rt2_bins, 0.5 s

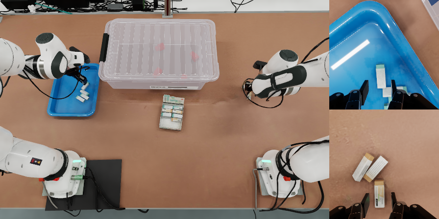R 382 -458 37, 0 -1 -100, -27 -96 1, 42. L 448 496 66, -1 -2 -100, -57 -82 2, 42. Camera -82 21 1040, 35 1 -94, 0 -100 -1

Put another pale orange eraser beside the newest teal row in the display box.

0 126 128 125 128 128 128 135 128 128 128 128 128 128 136
